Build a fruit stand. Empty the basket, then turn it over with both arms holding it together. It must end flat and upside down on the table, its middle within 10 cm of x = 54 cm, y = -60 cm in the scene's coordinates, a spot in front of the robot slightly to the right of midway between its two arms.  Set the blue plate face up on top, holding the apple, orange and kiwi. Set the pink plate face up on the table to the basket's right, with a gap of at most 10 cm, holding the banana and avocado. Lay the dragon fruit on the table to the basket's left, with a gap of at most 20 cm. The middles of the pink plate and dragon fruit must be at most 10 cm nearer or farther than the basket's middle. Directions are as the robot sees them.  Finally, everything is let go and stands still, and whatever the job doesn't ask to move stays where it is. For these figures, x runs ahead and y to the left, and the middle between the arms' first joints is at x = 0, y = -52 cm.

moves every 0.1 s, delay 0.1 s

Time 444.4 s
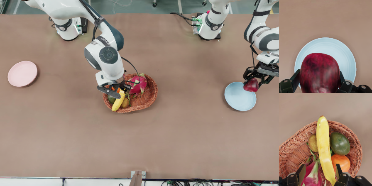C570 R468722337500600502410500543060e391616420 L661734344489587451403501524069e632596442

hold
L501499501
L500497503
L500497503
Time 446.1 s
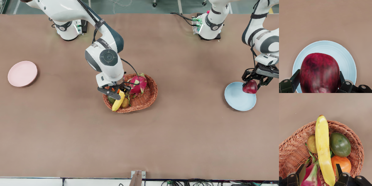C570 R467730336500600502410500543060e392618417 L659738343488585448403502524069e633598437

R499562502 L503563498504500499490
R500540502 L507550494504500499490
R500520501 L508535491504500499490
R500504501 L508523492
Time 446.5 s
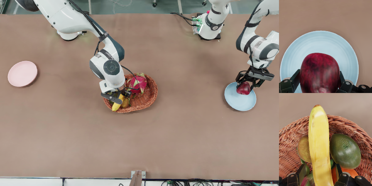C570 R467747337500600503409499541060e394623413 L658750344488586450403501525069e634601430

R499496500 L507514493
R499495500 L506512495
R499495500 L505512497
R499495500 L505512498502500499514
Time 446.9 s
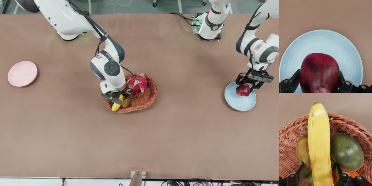C570 R467747337501600502409500541060e394624413 L659751343488586450403501524069e635603427

R498496501 L504511499502500499513
R498497501499501500460 L503509499501500499513
R498499502500500500460 L503505500501500499510
R498500503500500500460 L504492505
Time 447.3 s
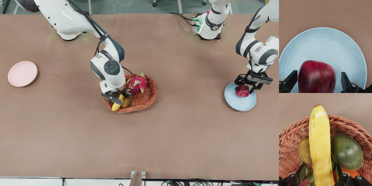C570 R467746336501600501409500542044e394624413 L659754342488587451403501525081e636604424

R498500503500500500460 L504481510
R498500503500500500464 L504455516
R498499503500500500465 L503430522
R498491502500500500465 L488410522499500501483
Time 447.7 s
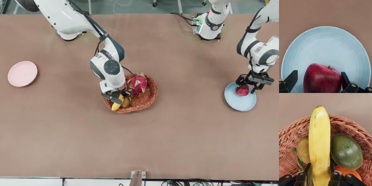C570 R467746337501600501409500543036e394623414 L663750342490588453403502525082e635602429

R499483501 L471399523499501501483
R499463500 L439418522501503500484
R499445501 L413443522504504498500
R494430504 L396469521506506497500
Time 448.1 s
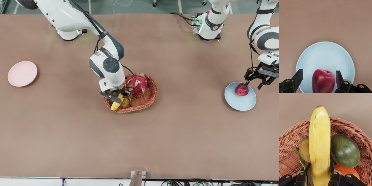C570 R467741336500600500409501542035e393621416 L657728342489588453404502526065e631595446

R492421506502500499490 L394485518507506495500
R467443510503499494490 L399492515508506495500
R442470512503497490490 L405493513507506494500
R418497515503496488490 L410492511507506494500
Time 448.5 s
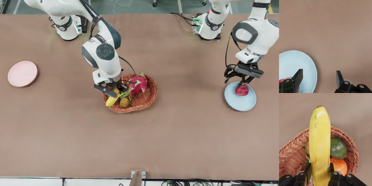C570 R462720336500600497410502543035e388612423 L623723343488591461406503534065e623593456

R406512517502496487490 L414492511507505494500
R404516520501496487490 L416492509508505494500
R408513522500496487490 L417492505508505494500
R413508523499496487490 L416494502508505494500
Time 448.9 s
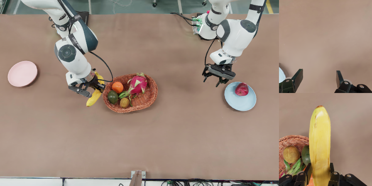C570 R433723338511599499410511541035e376602432 L593722345490594468409504542065e618593456

R415505522498496488490 L414498498508505495500
R416503521497496488490 L411504496509505496500
R416503519496496489490 L409507494509506497500
R417503519496496489490 L407510492510506497500
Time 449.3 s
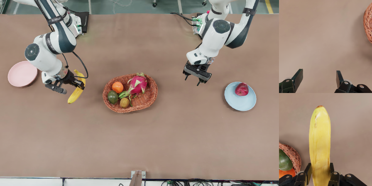C570 R405727345522598499410521539035e368597442 L567719346493597475413506548065e616594450

R418502519496496489490 L405512492510506497500
R420502520496496489490 L403513492510506497500
R421501522496496488490 L402514492509506497500
R423500524496496488490 L403514491508505496500
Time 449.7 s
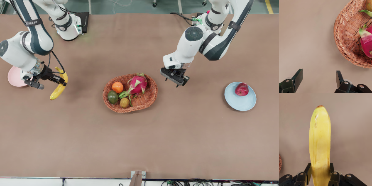C570 R373732353530595497412529536035e362595448 L534721346493599487418502557065e614603429

R424500524496497488490 L404515490508505496500
R425499526495497488490 L404514489507505495500
R426499526495497488490 L404514488506505495500
R427500527494497487490 L403514487506505495500
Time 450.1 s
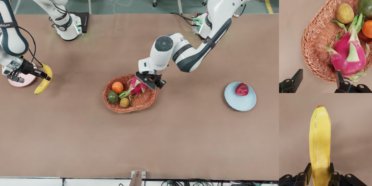C570 R346734365538592497414537535035e357594451 L506724346494600497423497563065e602618413

R427501527494497487490 L406513487505505495500
R451501514494497490490 L430510488503503496500
R448504512495497491490 L458507488500502497500
R442507512495496490490 L482502488498501497500
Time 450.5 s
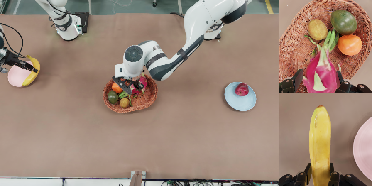C570 R327735377546588494417546533035e350595452 L482729345495600505425493566065e587635406

R429510519495495489490 L498496489497500497500
R415513525495495488490 L503491492496501496500
R433512516496495491490 L502490496496501496500
R457511503498495495490 L501491500496502496500
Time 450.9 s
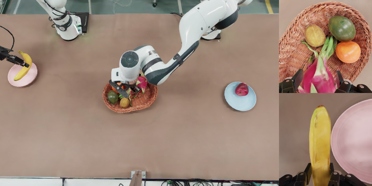C570 R308736388555583490422555531035e344597449 L482729342495600505425493566065e583641405

R480508491499495497490 L499493502497501497500
R493504485499494499490 L499495503498501498500
R496500486498494499490 L500497502
R494499487498495499490 L502498501
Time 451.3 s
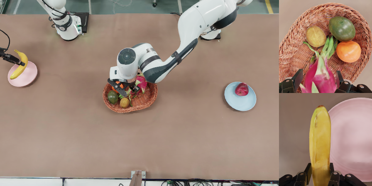C570 R305738388556582491423556530035e339599445 L481728343498600503426496568065e582641405

R493500490498496499490 L502499500
R492502493 L502499500
R494503496 L502499500
R497503499 L502499500
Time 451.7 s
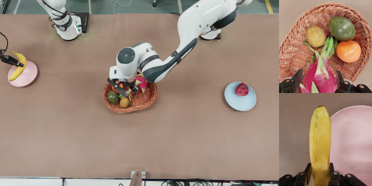C570 R303738386557582492422557526035e338600443 L481728343498600502426497567065e582641406

L502499500
L502499501
R501497501 L501499501
R501496500 L501499502
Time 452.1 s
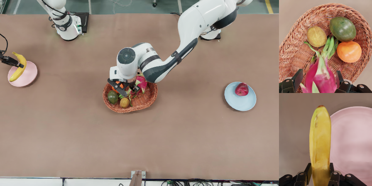C570 R303739386557582493422557526035e337601442 L481728342498600502426497567065e582640405

R501496500 L501500502
R501496500
R502496499 L501501501
R502496499 L501501501
R502496499 L501501501
R501504499 L499512501500499500493
R501512500 L496523500500498500493
R500531500 L495543499500498500493
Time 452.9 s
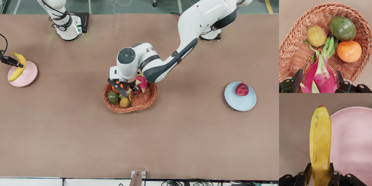C570 R303739386557582492422557526035e336601442 L482729343499600503425497566059e582641405

R500548500 L492560498
R500558500 L490568497
R500562500 L488569497
R499549500 L488549496
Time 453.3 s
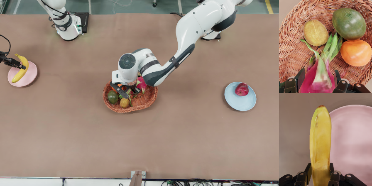C570 R303749386557582492422557525035e334604438 L482744344499600504425497566058e581645404

R498533498 L489529495
R495519496 L489512493
R494510494 L490503491497499502500
R494508494 L490502491497499502500
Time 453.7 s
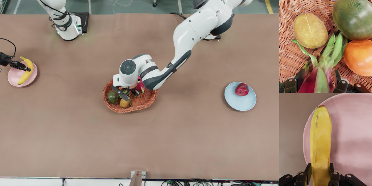C570 R304755387558581493422557526035e331607434 L482751345499600505424496565058e580649403

R496509495 L491503492
R497510497500502501519 L493504493
R498509499501501501519 L494504495
R499508499501500500519 L496505497500500500460
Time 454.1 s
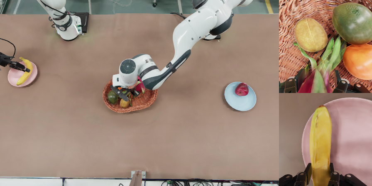C570 R303756386557582491422557527040e330608433 L480750343498600502424497565058e580649403

R499505499500500500514 L497505498500500501460
R494494500 L498504499501500500460
R489485501 L500503499501500500460
R483459503 L500496500501500500460
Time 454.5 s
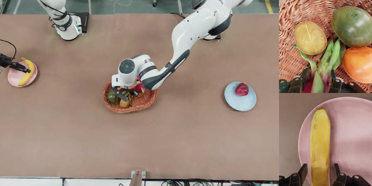C570 R302757385557582491422557527054e330609433 L479751343498600502424497565042e579650403

R479437507 L501488501501500500460
R484412510 L501468502501501500460
R492396512 L501447503
R500416512503500501500 L502427504
